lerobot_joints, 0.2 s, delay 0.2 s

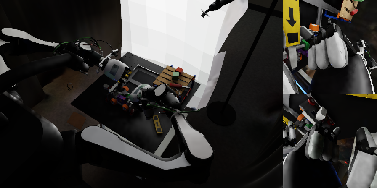R joints -13 -44 45 -133 36 43, 322 -144 90, -39 -1 -92, -38 -91 17, 39, tips 36 103 71, 37 39 76, 23 74 6, 39 72 -7, 54 70 -19. L joints 24 -62 68 95 -39 25, 452 76 77, 1 -3 -100, 0 -100 3, 24, tips 36 -98 73, 36 -48 76, 19 -74 13, 34 -73 -1, 49 -73 -14. Camera -164 -429 899, 55 34 -77, 53 -85 0
{"right_j1.pos": -13.5, "right_j2.pos": -43.5, "right_j3.pos": 45.1, "right_j4.pos": -133.3, "right_j5.pos": 36.2, "right_j6.pos": 42.7, "right_grip.pos": 41, "right_thumb_x.pos": 35.8, "right_thumb_y.pos": 102.9, "right_thumb_z.pos": 71.0, "right_index_x.pos": 37.5, "right_index_y.pos": 39.4, "right_index_z.pos": 76.5, "right_middle_x.pos": 23.1, "right_middle_y.pos": 74.3, "right_middle_z.pos": 5.8, "right_ring_x.pos": 38.7, "right_ring_y.pos": 72.4, "right_ring_z.pos": -6.9, "right_little_x.pos": 54.2, "right_little_y.pos": 70.5, "right_little_z.pos": -19.4, "left_j1.pos": 23.6, "left_j2.pos": -61.7, "left_j3.pos": 68.0, "left_j4.pos": 94.6, "left_j5.pos": -39.2, "left_j6.pos": 24.6, "left_grip.pos": 25, "left_thumb_x.pos": 35.9, "left_thumb_y.pos": -98.2, "left_thumb_z.pos": 73.3, "left_index_x.pos": 35.7, "left_index_y.pos": -48.0, "left_index_z.pos": 76.1, "left_middle_x.pos": 19.3, "left_middle_y.pos": -73.6, "left_middle_z.pos": 13.4, "left_ring_x.pos": 34.0, "left_ring_y.pos": -73.2, "left_ring_z.pos": -0.6, "left_little_x.pos": 48.6, "left_little_y.pos": -72.9, "left_little_z.pos": -14.3}

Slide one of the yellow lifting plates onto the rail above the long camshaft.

{"right_j1.pos": -13.5, "right_j2.pos": -43.5, "right_j3.pos": 45.1, "right_j4.pos": -133.3, "right_j5.pos": 36.2, "right_j6.pos": 42.7, "right_grip.pos": 48, "right_thumb_x.pos": 35.8, "right_thumb_y.pos": 102.9, "right_thumb_z.pos": 71.0, "right_index_x.pos": 37.5, "right_index_y.pos": 39.9, "right_index_z.pos": 76.3, "right_middle_x.pos": 23.1, "right_middle_y.pos": 74.3, "right_middle_z.pos": 5.8, "right_ring_x.pos": 38.8, "right_ring_y.pos": 72.4, "right_ring_z.pos": -6.8, "right_little_x.pos": 54.2, "right_little_y.pos": 70.5, "right_little_z.pos": -19.4, "left_j1.pos": 24.5, "left_j2.pos": -59.7, "left_j3.pos": 64.6, "left_j4.pos": 93.7, "left_j5.pos": -37.5, "left_j6.pos": 25.7, "left_grip.pos": 0, "left_thumb_x.pos": 35.9, "left_thumb_y.pos": -98.6, "left_thumb_z.pos": 73.4, "left_index_x.pos": 35.7, "left_index_y.pos": -47.9, "left_index_z.pos": 76.1, "left_middle_x.pos": 19.3, "left_middle_y.pos": -73.6, "left_middle_z.pos": 13.4, "left_ring_x.pos": 34.0, "left_ring_y.pos": -73.2, "left_ring_z.pos": -0.6, "left_little_x.pos": 48.5, "left_little_y.pos": -72.9, "left_little_z.pos": -14.4}
